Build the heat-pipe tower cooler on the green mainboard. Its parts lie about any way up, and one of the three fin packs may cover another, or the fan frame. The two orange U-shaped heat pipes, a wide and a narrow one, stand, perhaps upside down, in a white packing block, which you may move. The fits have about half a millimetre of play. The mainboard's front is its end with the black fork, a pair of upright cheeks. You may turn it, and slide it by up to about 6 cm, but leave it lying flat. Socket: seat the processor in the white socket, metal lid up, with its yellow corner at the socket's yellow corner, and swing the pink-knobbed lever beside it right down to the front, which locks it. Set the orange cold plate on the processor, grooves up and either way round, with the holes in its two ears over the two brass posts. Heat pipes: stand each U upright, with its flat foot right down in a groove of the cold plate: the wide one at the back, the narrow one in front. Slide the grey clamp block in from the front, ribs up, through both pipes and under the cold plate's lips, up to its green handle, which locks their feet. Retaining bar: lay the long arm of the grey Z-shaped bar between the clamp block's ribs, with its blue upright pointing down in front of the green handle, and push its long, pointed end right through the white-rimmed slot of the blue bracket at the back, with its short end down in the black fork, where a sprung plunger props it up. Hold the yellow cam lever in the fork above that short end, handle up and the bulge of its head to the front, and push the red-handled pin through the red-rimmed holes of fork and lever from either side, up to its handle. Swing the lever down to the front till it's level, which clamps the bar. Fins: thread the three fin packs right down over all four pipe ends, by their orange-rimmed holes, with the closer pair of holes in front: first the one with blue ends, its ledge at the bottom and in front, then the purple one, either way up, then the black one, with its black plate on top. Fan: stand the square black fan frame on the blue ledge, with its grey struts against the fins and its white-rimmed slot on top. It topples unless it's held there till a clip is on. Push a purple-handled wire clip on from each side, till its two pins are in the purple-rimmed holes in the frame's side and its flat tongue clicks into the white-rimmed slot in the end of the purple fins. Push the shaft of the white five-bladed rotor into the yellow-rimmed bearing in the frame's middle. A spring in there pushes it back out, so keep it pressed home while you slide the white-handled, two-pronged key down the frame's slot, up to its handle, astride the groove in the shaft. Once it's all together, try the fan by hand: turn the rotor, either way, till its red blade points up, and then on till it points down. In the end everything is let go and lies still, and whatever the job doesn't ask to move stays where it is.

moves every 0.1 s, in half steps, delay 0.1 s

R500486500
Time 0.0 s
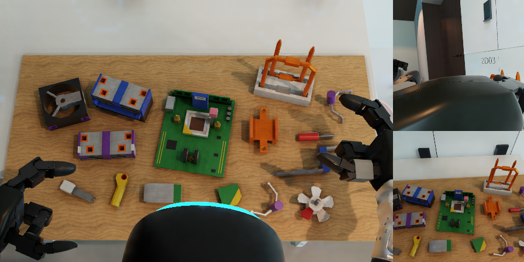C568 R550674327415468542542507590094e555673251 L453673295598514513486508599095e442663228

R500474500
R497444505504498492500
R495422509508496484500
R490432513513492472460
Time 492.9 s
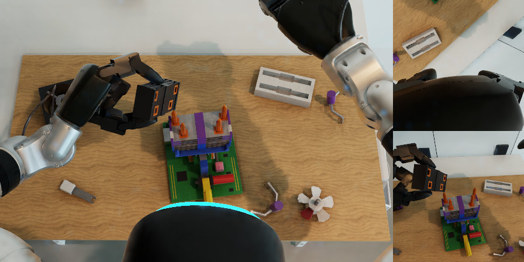C568 R529652355478589541425458552056e567628284 L483659330597525499516442580043e429637285

L540460460505510465490
L540464458506508472490
L545468451504506473490e501524492
L555470438503508472490e504530492
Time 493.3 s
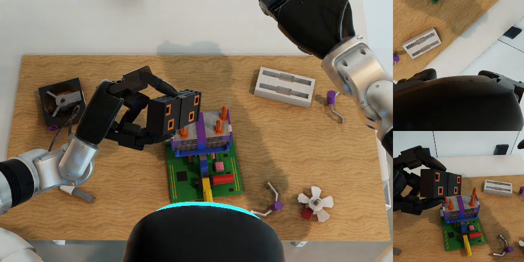C568 R529652355478589541425458552056e567628284 L490655321600505494507439579043e430641285

L548486449505506478490
L538498462508504484490
L528510470505502491490
L520508477507502492490
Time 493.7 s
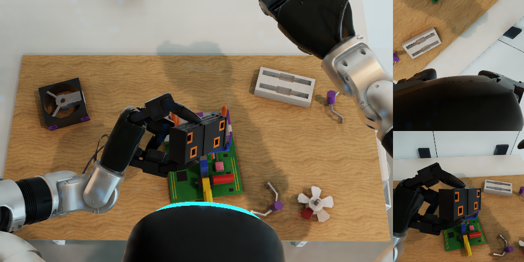C568 R529652355478589541425458552056e567628284 L497657313600497492504439579043e431647284

L516506482505500493490
L514502486504502492490
L511496491502500493490
L508494494502500493490
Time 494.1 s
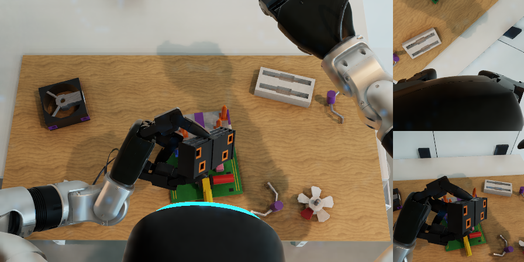C568 R529652355478589541425458552056e567628284 L499661311600496491504438578043e433650283

L507496492502500493490
L507498492502502493490
L508498494
L508496494
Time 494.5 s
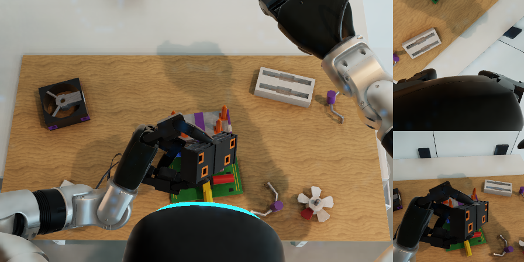C568 R529652355478589541425458552056e567628284 L500663310600496491504437578043e433652283

L506494495
L503490498
L503488498
L503486498
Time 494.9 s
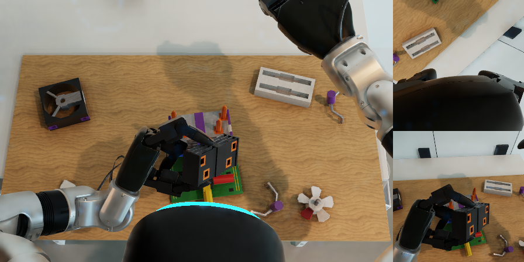C568 R529652355478589541425458552056e567628284 L501664309600496491504437577043e434653283

L503486498
L503486498
L503486498
L502490499
L500494500
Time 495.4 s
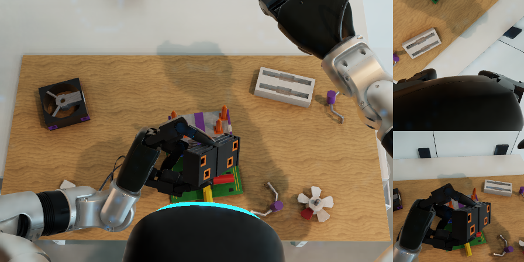C568 R529652355478589541425458552056e567628284 L501662309599494491503437577043e434653283

hold
hold
hold
hold
R491504476506512511519
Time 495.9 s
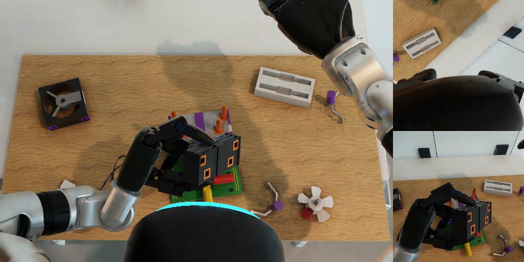C568 R529652355478589541425458552056e567629284 L501662309599493491503437577043e434653283

R483506453512522521519
R473508434515528529516
R472502433517532530511
R478502431514534530508
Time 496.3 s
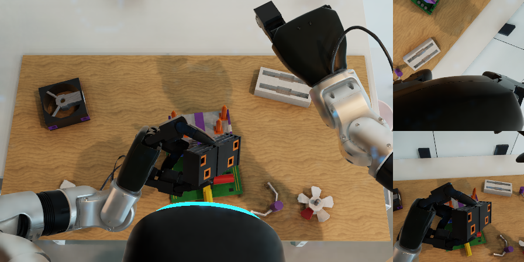C568 R525654346473583550441445559069e570633281 L501662309599493491503437577043e434653283

R481502431512534531507
R482502430506530533506
R482504430503528536505
R488506433496522537505
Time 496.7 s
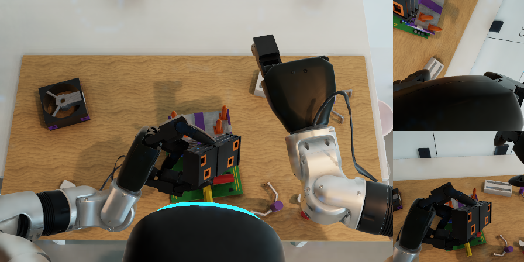C568 R522656336468576556462435566071e569641280 L501662309599493491503437577043e434653283

R489510435490518539505
R495512443486510540505
R492510448484502541500
R493508457486494540500
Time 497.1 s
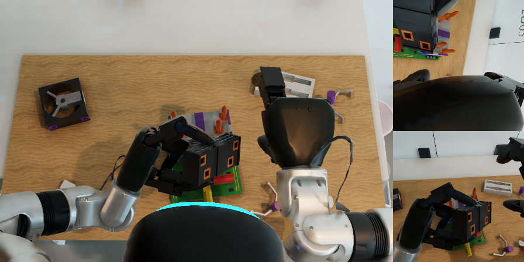C568 R519660324454572552487436576071e565653276 L501662309599493491503437577043e434653283

R490504462486488540500
R492500471490482539500
R493494475494480538500
R494498479494476538500
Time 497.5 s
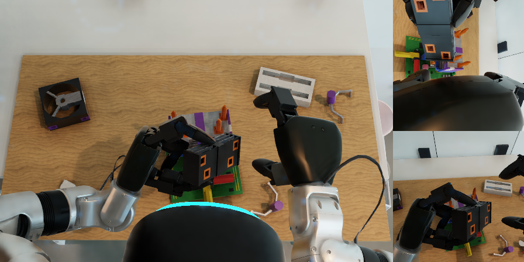C568 R519662318435563542496443582071e565663262 L501662309599493491503437577043e434653283

R491504479493472539500
R493504482496472539500
R493504485497472541500e488512440
R493506485500470541500e485512453
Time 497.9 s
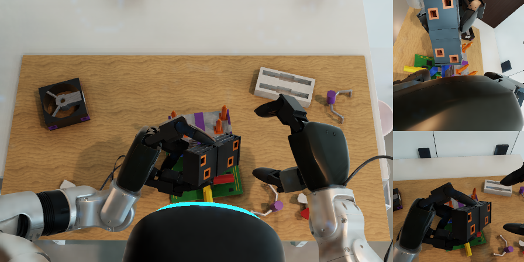C568 R519663316419550530498446584071e566665250 L501662309599493491503437577043e434653283

R496510485502470542500
R496510485504470540500
R496512485505472542500
R497514487508474542500
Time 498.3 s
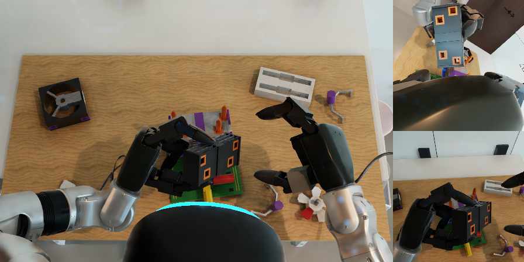C568 R520665315405526516499443582071e563668246 L501662309599493491503437577043e434653283

R497516487509474544500
R490514487511474542500
R483514488512474541500
R479510486507482528500
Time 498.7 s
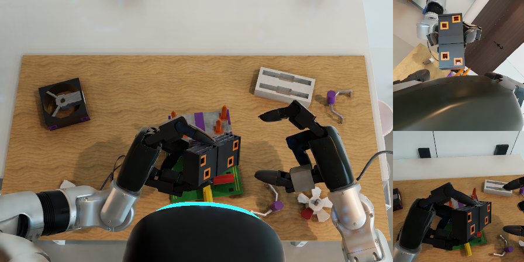C568 R520667316400501505503437577072e559670248 L501662309599493491503437577043e434653283

R476506486501490514500
R473502486499494506500
R472500487498494504500
R473502486500494503500
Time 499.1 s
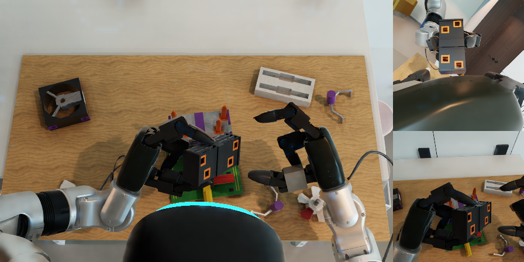C568 R518667316400495502505436577072e557672250 L501662309599493491503437577043e434653283

R479502486
R483502488
R486502488
R486502488
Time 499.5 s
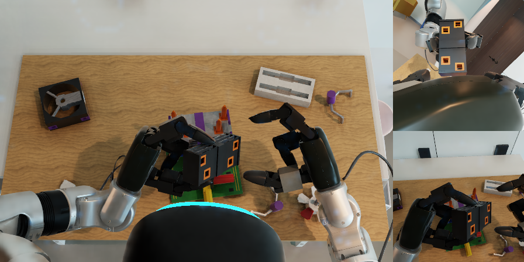C568 R517667315400495502505436577072e556672250 L501662309599493491503437577043e434653283

R487502487
R487502487
R490500490
R492500493
R496500495
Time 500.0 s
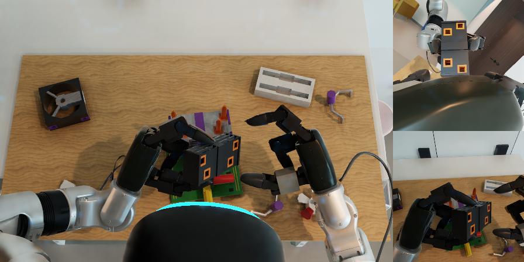C568 R516667314400494500504436577072e556672250 L501662309599493491503437577043e434653283

hold
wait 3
R493498501501498502500
R486498501504496505500
R480498501504496505500
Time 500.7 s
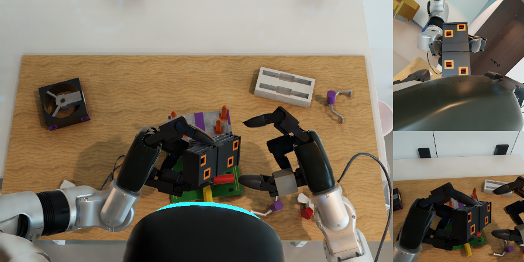C568 R514667314400492499504435576072e555673250 L501662309599493491503437577043e434653283

R480500501
R480500501
R478498502
R478498502
